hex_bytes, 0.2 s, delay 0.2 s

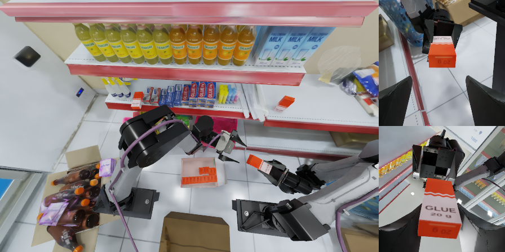R 284 550 88, -86 -4 50, -46 46 -76, 41. L 189 516 134, 87 2 -48, -47 29 -84, 71. Camera 976, -4 89 46, 100 4 0

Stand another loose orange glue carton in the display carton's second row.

8008008008008008009807D380A86B7FF8078132C4
